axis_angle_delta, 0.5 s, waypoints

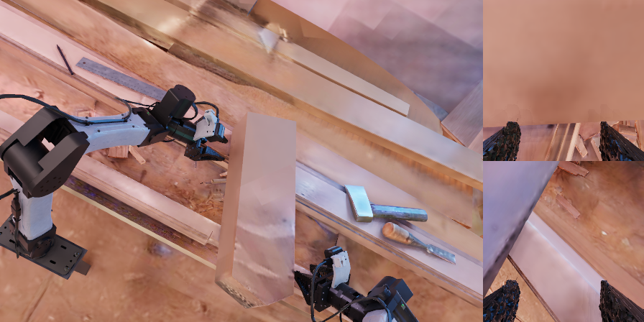R 211 -303 160, 30 61 -73, 66 -68 -30, 57. L 409 25 144, 24 -90 -37, -96 -27 3, 56. Camera -1 -4 932, 46 -4 -89, 41 -88 25

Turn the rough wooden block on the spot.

right position: -0.4 1.1 1.3; rotation: 0.83 -0.55 -0.10 5.0; gripper: 5.8
left position: 0.3 -0.1 0.3; rotation: -0.49 -0.86 -0.12 0.5
